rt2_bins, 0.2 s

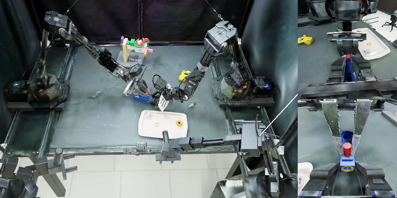R -35 -47 15, 34 79 -51, 92 -39 0, 27. L -27 -28 61, -34 -80 -50, -92 38 1, 12. Camera -883 -16 1017, 65 -2 -76, -2 -100 0

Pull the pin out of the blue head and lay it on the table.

0 128 128 128 128 128 128 167 128 128 133 128 128 128 255
